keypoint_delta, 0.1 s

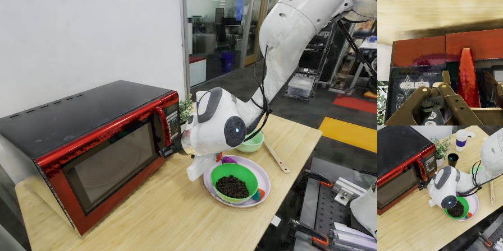R -81 442 542, -55 62 56, -72 0 -70, 46. Camera 554, 0 53 85, 100 0 0

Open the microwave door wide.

R500498499472499473529499528
